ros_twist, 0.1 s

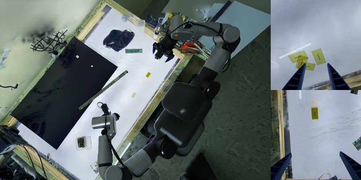R 301 -278 130, 0 30 -95, 100 0 0, 100. L 310 280 42, 1 0 -100, -41 -91 0, 45. Camera 225 126 1114, 8 -11 -99, -81 -59 0

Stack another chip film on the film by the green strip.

right_twist: {linear: {x: 0.000, y: 0.000, z: 0.000}, angular: {x: 0.00, y: 0.00, z: 0.00}}
right_gripper: {position: 0.101}
left_twist: {linear: {x: 0.011, y: -0.016, z: -0.020}, angular: {x: -0.04, y: -0.06, z: 0.55}}
left_gripper: {position: 0.031}
